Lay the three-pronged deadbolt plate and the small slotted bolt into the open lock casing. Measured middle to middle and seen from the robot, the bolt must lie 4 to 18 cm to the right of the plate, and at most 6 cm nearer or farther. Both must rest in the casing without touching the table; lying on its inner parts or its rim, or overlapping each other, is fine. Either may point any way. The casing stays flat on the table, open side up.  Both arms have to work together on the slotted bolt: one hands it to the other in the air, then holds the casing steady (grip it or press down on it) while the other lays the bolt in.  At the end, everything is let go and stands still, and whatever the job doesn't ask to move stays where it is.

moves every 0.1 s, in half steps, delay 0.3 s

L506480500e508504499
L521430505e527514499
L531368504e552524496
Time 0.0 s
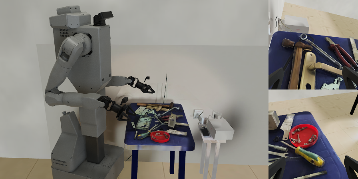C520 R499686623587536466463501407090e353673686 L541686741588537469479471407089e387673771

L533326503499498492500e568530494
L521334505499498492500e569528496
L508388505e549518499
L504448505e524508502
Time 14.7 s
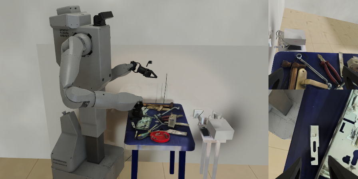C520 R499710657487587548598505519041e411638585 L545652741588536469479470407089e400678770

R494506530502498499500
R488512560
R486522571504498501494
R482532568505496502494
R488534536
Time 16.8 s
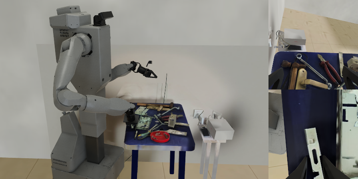C520 R495720658508585552598503480023e397642587 L545652741588536469479470407089e400678770

R497502499500500500484
R497502499500500500484
R497504499
R497504499
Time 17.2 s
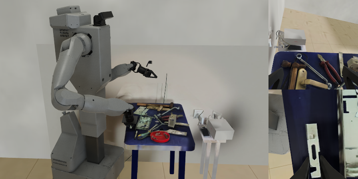C520 R494720656509585551597504478017e395640586 L545652741588536469479470407089e400678770

R498504501
R498502501
hold
hold
R497502499
R497502499
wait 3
R498476501
R498450501
R511438507502500499490
R525442510506500500490
R554456531512500498490
R574468550518500496490
R576478557519500495490
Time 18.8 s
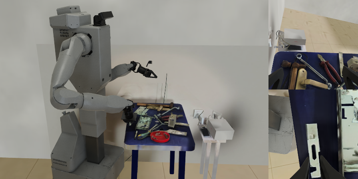C520 R494712657508585552597505478017e396640586 L545652741588536469479470407089e400678770

R566480552518500498490
R550482537512500498490
R539484524508500499490
R521488511
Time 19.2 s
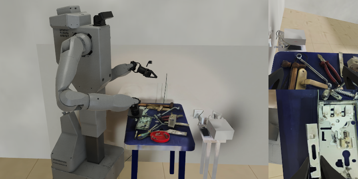C520 R507708667509578561597506478017e403644589 L545652741588536469479470407089e400678770

R511492502
R506492500e499506504
R506492500e498506505
R504496501
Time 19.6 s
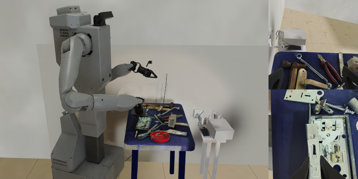C520 R511707670509576564597506478017e408647592 L545652741588536469479470407089e400678770

R497504503
R495504504
R497502503
hold
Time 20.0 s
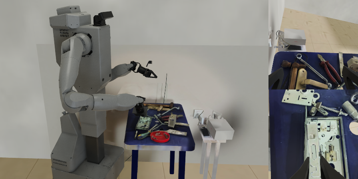C520 R513704669511576564597506477017e408647592 L545652741588536469479470407089e400678770

hold
L501500497502502499500e502500506
L502500489501506497500e504502505
L507502474502512495500e508504504
L511504460504516492500e513504502
L512506446503522490500e518506502
L512504434504526488500e522506501
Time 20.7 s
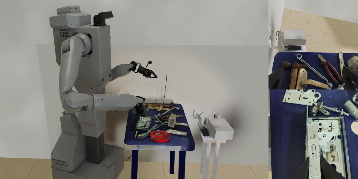C520 R512705669510576564597506478017e408648592 L546653739587535466475472407089e400678770

L509508426506530487500e526508501
L503514416508536486500e526508501
L497520411510540486500e530508502
L490528408512544487500e530508502
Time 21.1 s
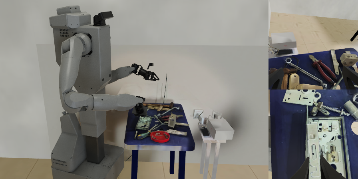C520 R512705669510576564597506478017e408648593 L547655726582530452457478412089e403679771

L480536405515546488500e532508501
L473544410517548489500e535508502
L462554414519552493500e535508502
L457562422521552494500e535508502
